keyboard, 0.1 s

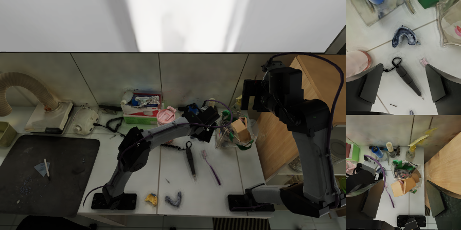R 294 533 430, 2 55 83, 100 -1 -2, 87. L 116 839 461, 18 85 50, 91 5 -41, 86. Camera 956, -1 82 57, 100 1 0

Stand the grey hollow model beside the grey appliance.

L> a1 f4
